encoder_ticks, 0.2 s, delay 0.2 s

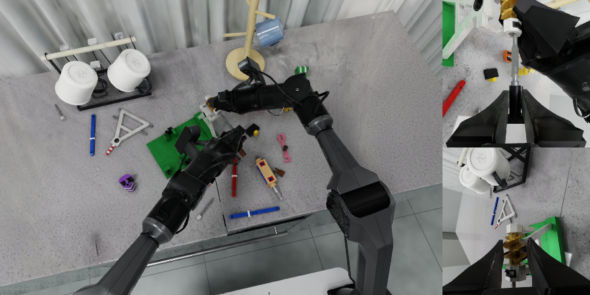R joints 5 129 -118 61 59 -13, 531 -61 132, 34 82 -47, 22 -55 -80, 27. L joints -44 111 -91 4 13 -83, 429 -91 136, 64 -59 -49, 19 -50 84, 13. Camera 141 -2 759, 39 -7 -92, -20 -98 -1
2105,3517,701,2742,2717,1905,27,1542,3306,1015,2092,2195,1104,13

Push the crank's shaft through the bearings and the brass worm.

2105,3517,701,2742,2717,1905,0,1562,3328,986,2027,2205,1170,0
